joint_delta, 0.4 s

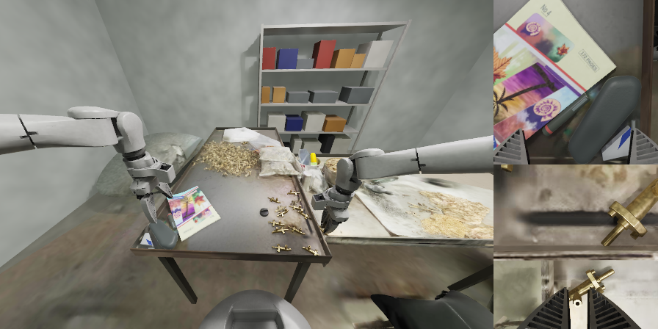R joints 62 -65 -140 -115 26 -41 48, 433 -327 -32, 0 -1 -100, 100 -3 0, 20. L joints -84 79 141 -118 -10 32 -78, 434 366 121, 0 0 -100, -100 6 0, 110. Base. Camera 48 25 573, 84 0 -54, -1 -100 -1

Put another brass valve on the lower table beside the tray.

R498500505500500499501501 L500500500500500500500499 B500500500
